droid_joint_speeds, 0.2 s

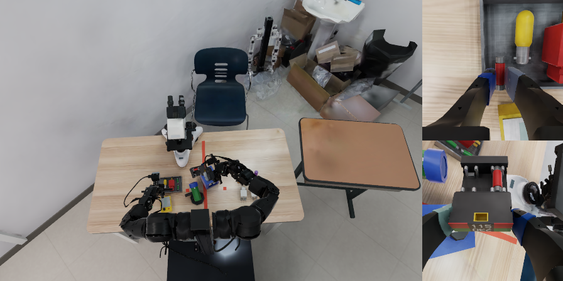R joints 50 34 -68 79 -14 33 24, 343 3 174, 25 76 -61, 72 27 64, 54. L joints -17 -46 42 74 -60 17 34, 298 264 31, 41 1 -91, 4 -100 1, 9. Camera -182 -38 1380, 51 0 -86, -4 -100 -2

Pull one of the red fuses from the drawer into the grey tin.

[0.00, 0.00, 0.00, 0.00, 0.00, 0.00, 0.00, 0.87, -0.02, 0.09, 0.03, -0.17, 0.03, -0.07, -0.09, 1.00]
